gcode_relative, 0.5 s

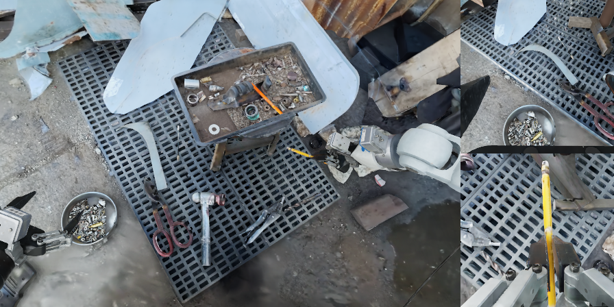R 440 -165 199, 25 42 -87, 93 -35 10, 7. L 299 444 342, 74 -32 -59, -39 -92 0, 101. Camera 160 192 1006, 34 -14 -93, -5 -99 13

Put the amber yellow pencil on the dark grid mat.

T1 G91 G1 X10.4 Y-18.0 Z-70.3 A-2.8 B1.0 C-13.1 S0.0
